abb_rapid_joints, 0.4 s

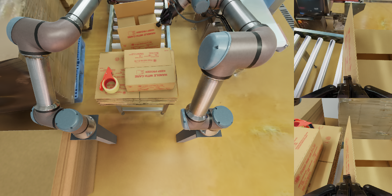R joints 90 -72 87 -98 -48 79, 588 -92 1119, -9 67 -74, 99 15 2, 1. L joints 75 -50 57 -112 -121 -117, 789 181 1112, 9 -55 -83, -99 -15 -1, 0. Camera -182 -2 1822, 36 -1 -93, -2 -100 0
T_ROB_R: MoveAbsJ [90.0,-72.1,86.6,-97.9,-47.9,79.1], vmax, fine, tool0;
T_ROB_R: g_MoveTo 0.6;
T_ROB_L: MoveAbsJ [74.6,-50.3,56.6,-112.2,-121.0,-117.2], vmax, fine, tool0;
T_ROB_L: g_MoveTo 0.5;

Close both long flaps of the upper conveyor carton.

T_ROB_R: MoveAbsJ [90.5,-67.0,80.9,-97.7,-47.8,79.7], vmax, fine, tool0;
T_ROB_R: g_MoveTo 0.0;
T_ROB_L: MoveAbsJ [73.3,-55.5,66.5,-117.8,-120.6,-118.6], vmax, fine, tool0;
T_ROB_L: g_MoveTo 0.3;
